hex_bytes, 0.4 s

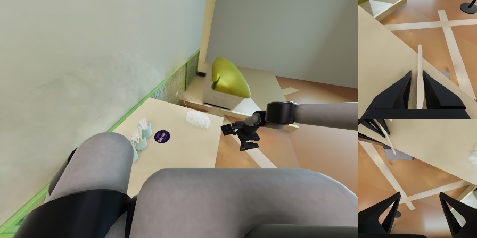R 297 452 283, -1 100 -2, -1 2 100, 90. L 127 662 124, 66 71 24, 33 1 -95, 26. Base. Camera 682, 1 72 69, 100 -1 0

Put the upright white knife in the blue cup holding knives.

8008008008008008000167DD81B82E7EF80B7EAB57800800800
